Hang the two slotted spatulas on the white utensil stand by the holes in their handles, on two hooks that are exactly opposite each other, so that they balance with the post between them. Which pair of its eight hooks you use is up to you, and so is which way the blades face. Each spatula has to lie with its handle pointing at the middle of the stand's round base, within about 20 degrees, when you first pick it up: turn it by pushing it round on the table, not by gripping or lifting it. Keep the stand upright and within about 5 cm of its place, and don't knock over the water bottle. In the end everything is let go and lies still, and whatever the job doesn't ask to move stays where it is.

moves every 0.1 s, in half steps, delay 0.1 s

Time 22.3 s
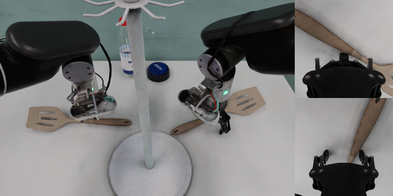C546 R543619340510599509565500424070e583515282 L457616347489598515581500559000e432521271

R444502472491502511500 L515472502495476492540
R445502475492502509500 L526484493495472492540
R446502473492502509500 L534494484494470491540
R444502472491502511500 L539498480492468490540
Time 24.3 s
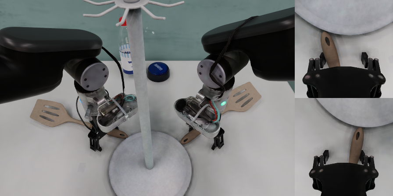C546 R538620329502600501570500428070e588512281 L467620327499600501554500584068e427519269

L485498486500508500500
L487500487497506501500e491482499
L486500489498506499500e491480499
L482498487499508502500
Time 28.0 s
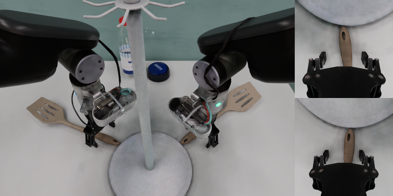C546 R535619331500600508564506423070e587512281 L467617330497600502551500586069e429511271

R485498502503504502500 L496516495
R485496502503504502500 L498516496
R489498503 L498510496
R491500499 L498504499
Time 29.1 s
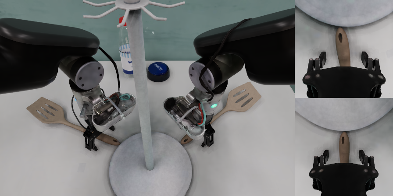C546 R532618332499599510562509422070e587512281 L466619329497600501551500586069e428512271

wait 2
L504496498510492499500
R498500499 L508492495520484498500
R499502497 L508492491513492499500
R501502498501500498479 L507496493511494497479
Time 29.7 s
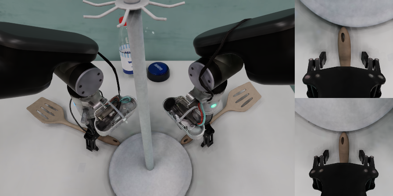C546 R532619332499599511562509422066e587512281 L467619329498599511544491589066e425511269

R501502498502502497479 L502498501515490498479
R502502501501500498460 L502502497508494498460
R502502501500498500460 L503502495501498498460
R503504502501500498460 L501502498500500500460
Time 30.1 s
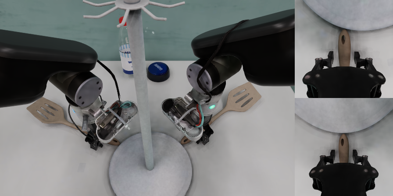C546 R532619331499599511562509422023e587512281 L467619329498599517541486590023e423511268

R504504500501502498477 L501502498500500500477
R503504499501502498478 L501504498500500500478
R503504499500500500478 L500504500500500500478
R503504499500500500478
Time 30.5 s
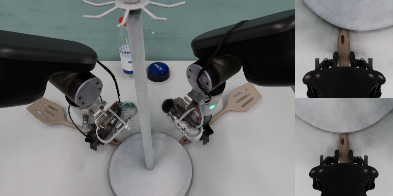C546 R532619332500599511561509422022e587512281 L467619329498599517541486590022e423511268

R504504500
R503504499
R503504499
R503504499
R503504499
R503504499
R503504499
R508476503499502502490 L496476502499500497490
R511448505498502503490 L492446505499498494490
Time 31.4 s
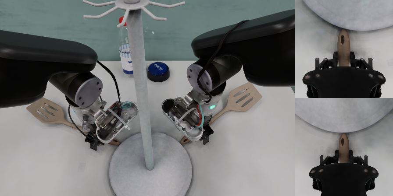C546 R533617331499599510561509421022e589510281 L466617328499599516540486590022e420509266

R508422505495504511490 L491420506497496486490
R502414501493506519490 L498414503497496479490
R503408492486510529490 L496408500494492468490
R501402484484512537490 L500402493492490460490
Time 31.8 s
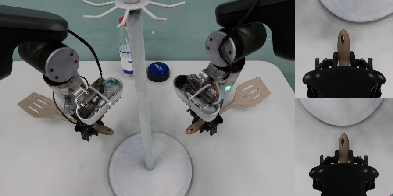C546 R534602330487599503557510418022e597506277 L465603328513598512535484592022e413504261

R502398482482512540490 L494396494492488457490
R499396478481512542490 L497396489493490455490
R500398481481514542490 L496396491494490454490e450504445
R501398479482514540490 L496396491492488452490e458508450
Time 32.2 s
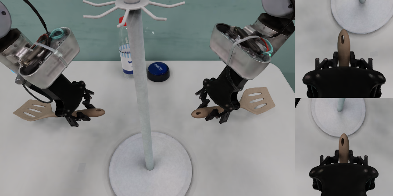C546 R534580324454588490543512411022e612504269 L465580325547588507520482596022e402502250

R498400477482514540490 L499398490491488454490
R496400476482514543490 L497402489491488454490
R492404471481514542490 L504406486491488454490
R489408469481512542490 L505410484491488454490
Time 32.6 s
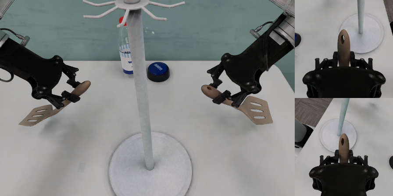C546 R532560318429568485530510405022e622506261 L465560321573568506506485599022e395503242

R484410466481512542490 L510412480491490454490
R484412466479512541490 L511414479491490454490
R484414466479512541490 L515416476491490454490
R482414468479512541490 L515416476490490456490
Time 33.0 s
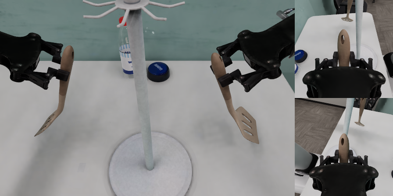C546 R529542312410541484519503402022e628509254 L468543317591541509494492600022e392505235

R479420470482506536490 L521422478491496461490
R472426473485500531490 L527426479494502465490
R463442484489490521490 L538444481495512478490
R457460494493482512490 L543458484497520489490
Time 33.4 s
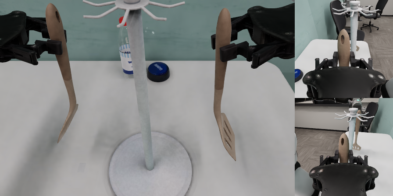C546 R524529307404522480520497402022e628510253 L473531314597523506494499600022e391506233

R457478501497484505490 L544474490500518493490
R462492504499490502490 L538486496500510496490
R479496503 L521494497
R493496500 L508494498
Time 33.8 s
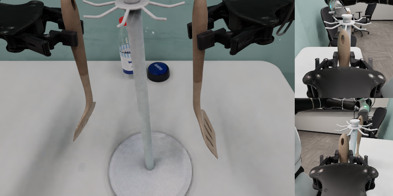C546 R516527308406520472528495404022e624510259 L480528313598520497503499600022e393506238

R500496500 L503494499
R498496499 L503494499
R498496499 L503496499
R498496499
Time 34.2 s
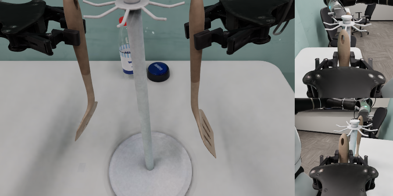C546 R516527308406519472528495404022e623510260 L480528313598520497503499600022e393506238

hold
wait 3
R499496502502502501490
R496492502
R493494503
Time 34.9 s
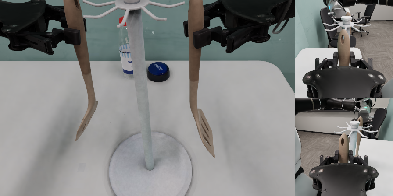C546 R516526308406519472528496404022e623510260 L480528313598520497503499600022e393506238

R492498502
R489502503
R489504503
R489504503
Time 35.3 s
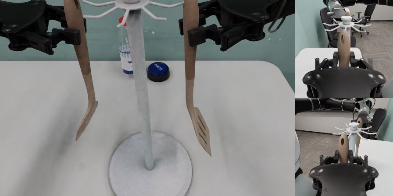C546 R514526308406519472528496404022e622510261 L480528313598520497503499600022e393506238

R489504503
R488504504501502506490
R486504503502502508490
R490504501
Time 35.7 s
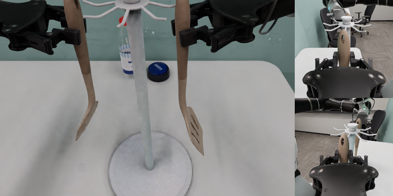C546 R511527309405516473527498404022e621511262 L480528313598520497503499600022e393506238

R490502501500500507490
R488500504503500511490
R491504504500500507490
R491504504500500507490
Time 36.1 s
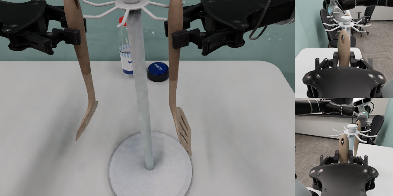C546 R510527309404512473527500404022e621513262 L480528313598520497503499600022e393506238

R489504503502500508490
R493508503
R498508503
R499508502
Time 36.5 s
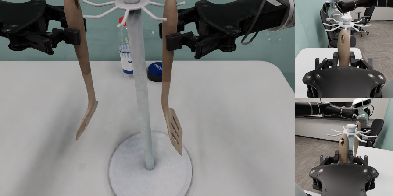C546 R508528309404508473527501404022e620514263 L480528313598520497503499600022e393506238

R500508500
R500510500
R499510502
R499512502
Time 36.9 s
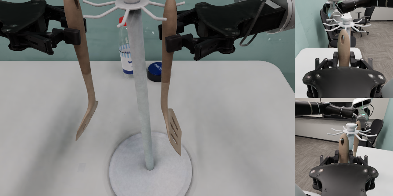C546 R508528309404508473527502404022e620514263 L480528313598520497503499600022e393506238

R500500500
R500500500500500500490
hold
hold
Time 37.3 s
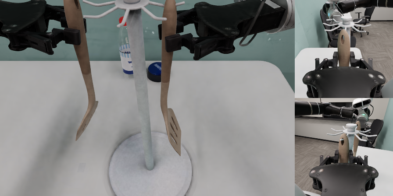C546 R508528309404507473528502404022e620514263 L480528313598520497503499600022e393506238

hold
hold
L503498499503496507490
L506498499503494514490
L508498495502496508490
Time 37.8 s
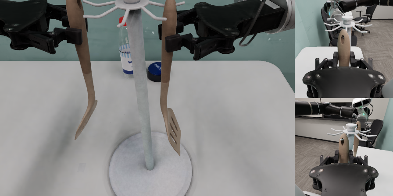C546 R508528309404507473528502404022e620514263 L481527313597524500500498600022e393505237

L509502496
L508506495
L500500500
L500500500
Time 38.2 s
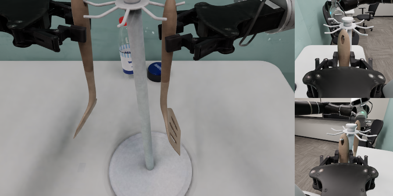C546 R508528309404507473528502404022e620514263 L482527313597525501500498600022e392505237

hold
hold
hold
L504502500
L508504498
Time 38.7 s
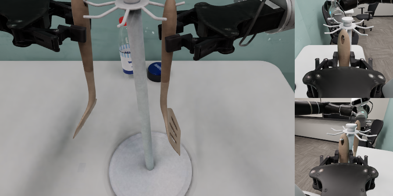C546 R508528309404507473528502404022e620514263 L482527313597525501500498600022e392505237

L511506497500498500490
L511508497
L500500500
L500500500
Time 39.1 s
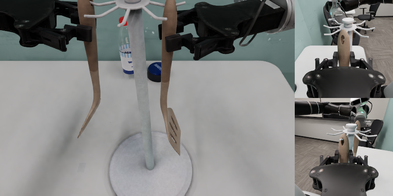C546 R508528309404507473527502404022e620514263 L484527313597525502499498600022e392505237

hold
hold
hold
L506502499500502496490
L510504499499504494490
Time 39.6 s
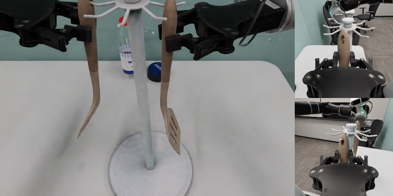C546 R508528309404507473527502404022e620514263 L484527313597523501500498600022e393505237

L515504498498504492490
L500500500500500500490
L500500500500500500490
hold
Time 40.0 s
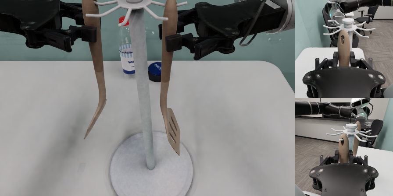C546 R508528309404507473527502404022e620514263 L485527313598522501500498600022e393505238

hold
hold
hold
L506502499499502497490
L511502497500504493490
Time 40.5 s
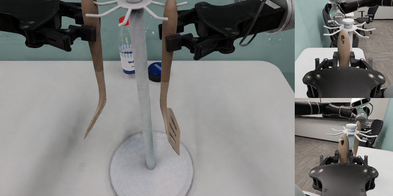C546 R508528309404507473527502404022e620514263 L485527313598520500500498600022e393506239

L500500500500500500490
L500500500500500500490
hold
hold
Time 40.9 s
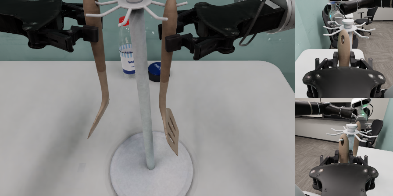C546 R508528309404507473527502404022e620514263 L486527313598519500501498600022e393506239

hold
hold
L506500499499502497490
L511502497499504494490
L500500500500500500490
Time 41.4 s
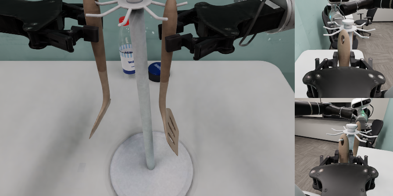C546 R508528309404507473527502404022e620514263 L486527313598517499501498600022e394506239

L500500500500500500490
hold
hold
hold
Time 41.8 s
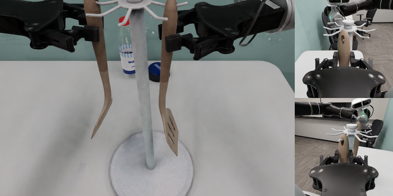C546 R508528309404507473527502404022e620514263 L486527313598518499501498600022e394507240

hold
L506502499499502497490
L511504497499504494490
L500500500500500500490
L500500500500500500490
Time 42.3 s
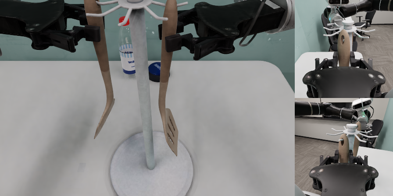C546 R508528309404507473527502404022e620514263 L486527314599516498502498600022e394507240

hold
hold
hold
hold
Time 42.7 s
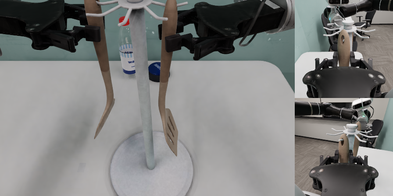C546 R508528309404507473527502404022e620514263 L486527314599516498502498600022e394507240

L506502499499502497490
L511504497
L500500500
hold
hold
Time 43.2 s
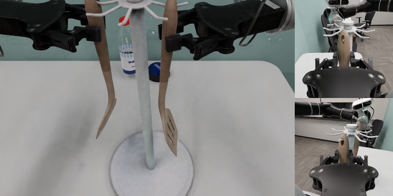C546 R508528309404507473527502404022e620514263 L487527314599514497503498600022e394508241

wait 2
L506502499
L511504497498502499490
L513504499
L500500500500500500490
L500500500
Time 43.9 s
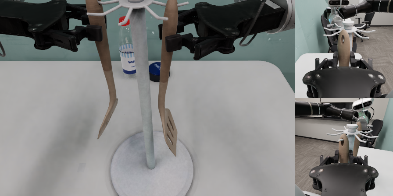C546 R508528309404507473527502404022e620514263 L487528314599514497503499600022e394508241

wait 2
L500502500501494503490
L500504500502490504490
L500506500502486504490
L500510500501486506490
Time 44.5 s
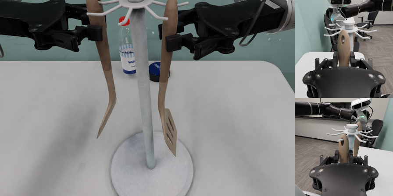C546 R508528309404507473527502404022e620514263 L487528314599515504497497600022e393507238

L502510497499492502490
L505506496499498497490
L507506497499498494490
L508506498497498493490
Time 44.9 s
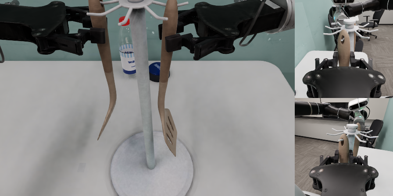C546 R508528309404507473527502404022e620514263 L488528314599515507493497600022e392507236

L508506498497500493490
L508506498498500492490
L506506499
L501508498
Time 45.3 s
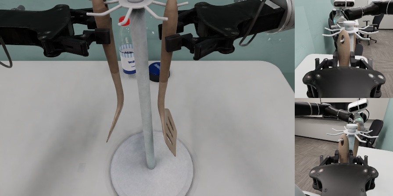C546 R508528309404507473527502404022e620514263 L489529313599510507493499600022e392508236

L500504500
L500504500
L500504500
L500504500
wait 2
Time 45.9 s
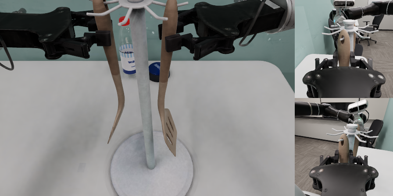C546 R508528309404507473527502404022e620514263 L489529313599510507493499600022e392508236

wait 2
L500504500
L500506500
L500508500
L500508500
L500510500
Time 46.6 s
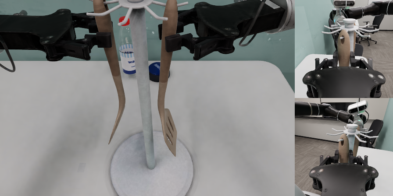C546 R508528309404507473527502404022e620514263 L489530313599509507493499600022e392509236

L500510500
L500500500
L500500500500500500490
hold
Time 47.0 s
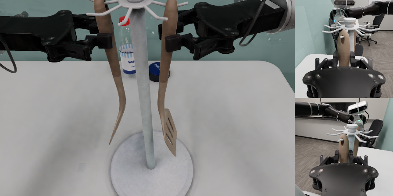C546 R508528309404507473527502404022e620514263 L489530313599509507493499600022e392509237

hold
hold
hold
R500500500500500500520 L500500500500500500520
R500500500500500500520 L500500500500500500520
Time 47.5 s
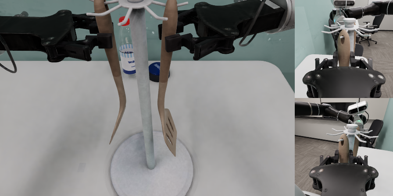C546 R508528309404508473527502404024e620514263 L489530313599509507493499600023e392509237

R500500500500500500517 L500500500500500500517
R501494503
R501494503
R501496503
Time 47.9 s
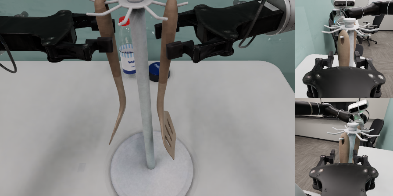C546 R508529309404508473528502404041e620514263 L489530313599509507493499600041e392509236

R501496503
R503496502500500500508 L497500501500500500507
R503498502500500500508 L496500500500500500507
R516498505500500500512 L482500498500500500512
R530498509500500500508 L469498500500500500509
R546498517500512500512 L450498504500490500512
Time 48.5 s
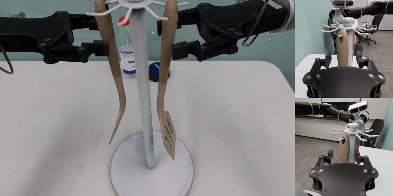C546 R512528310404508473527502404055e622514261 L485530313599509508492499600055e391508233

R552498519502518501508 L443498504500482500508
R543500510500514500505 L455500500500484500505
R533502507500510500508 L468502499500490500509
R529502506500510500508 L471502501500492500508
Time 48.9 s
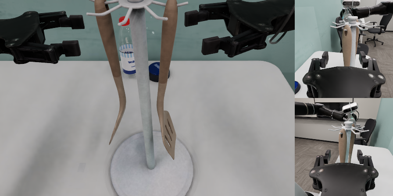C546 R520528312402507482518502402066e626514256 L477529313598509518482498598065e388508227

R528502508500510500505 L473502502500492500505
R520502506500506500500 L478502501500494500500
R517502503 L483502501
R517502503500504500500 L483502501500496500500
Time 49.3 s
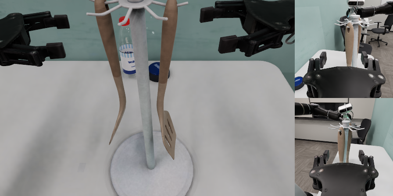C546 R524528313401507486514502401068e629514253 L473530314597509521479498598068e387507224

R517502506500506500500 L482500503500494500500
R516502505 L483500501
R514502504500504500500 L486502500500496500500
R510502504 L490502501
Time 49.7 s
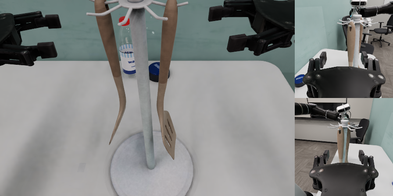C546 R527528314401507489511502401068e630514251 L470529314597509524476498597068e387507223

R503502502
hold
hold
hold
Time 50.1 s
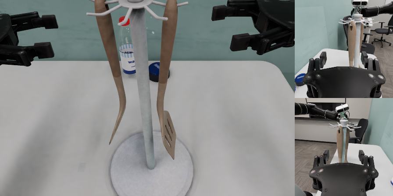C546 R527528314401507489511502401068e630514251 L469530314597509525476498597068e387507222

hold
hold
hold
hold
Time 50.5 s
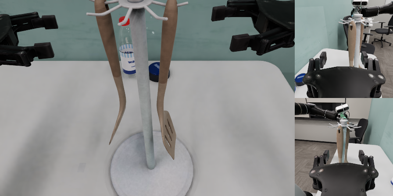C546 R527528314401507489511502401068e630514251 L469530314597509525475498597068e387507222

hold
hold
hold
hold
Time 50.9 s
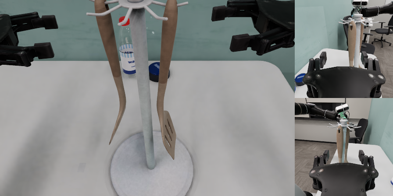C546 R527528314401507489511502401068e630514251 L469530314597509525475498597068e387507222

hold
